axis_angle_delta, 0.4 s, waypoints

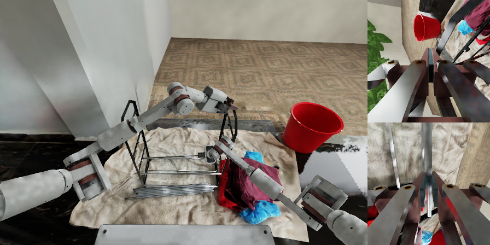R 699 -126 172, 54 -2 -84, 84 6 54, 9. L 669 -204 560, 40 -74 -55, -25 48 -84, 0. Base. Camera 113 1 1029, 71 0 -71, 0 -100 0

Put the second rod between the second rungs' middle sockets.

right position: -0.3 0.1 -0.3; rotation: 0.09 -0.44 -0.89 0.4; gripper: 0.6
left position: -0.1 0.1 -0.4; rotation: 0.92 0.38 -0.05 1.8
base: 0.0 0.0 0.0
